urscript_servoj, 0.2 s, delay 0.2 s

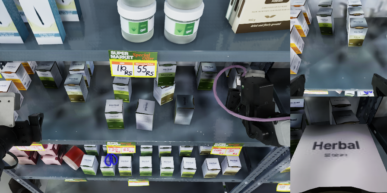R joints 17 83 31 20 28 12, 381 -275 127, 85 -23 -47, -22 -97 6, 54. L joints 27 32 21 -20 23 13, 247 363 178, 88 1 -47, 2 -100 0, 77. Camera -82 34 672, 63 1 -77, 1 -100 0
servoj([0.2998, 1.4531, 0.5353, 0.3560, 0.4857, 0.2131]) # right
rq_move(102) # right
servoj([0.4712, 0.5507, 0.3708, -0.3551, 0.3957, 0.2274]) # left
rq_move(35) # left

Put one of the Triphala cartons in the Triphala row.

servoj([0.0795, 1.6525, 0.5458, 0.6654, 0.1190, 0.0450]) # right
rq_move(134) # right
servoj([0.4643, 0.5290, 0.3776, -0.3855, 0.3993, 0.2249]) # left
rq_move(32) # left
